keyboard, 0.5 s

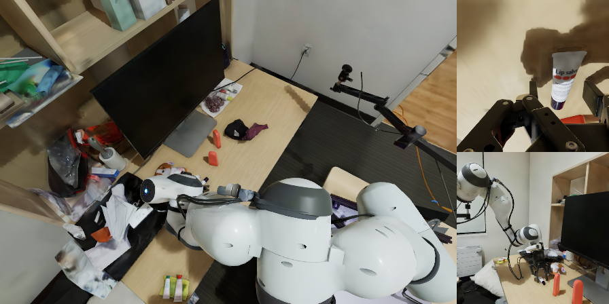R -113 906 333, 35 86 38, -74 1 68, 53. Camera 921, 0 88 47, 100 0 0

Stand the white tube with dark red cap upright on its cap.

> x4
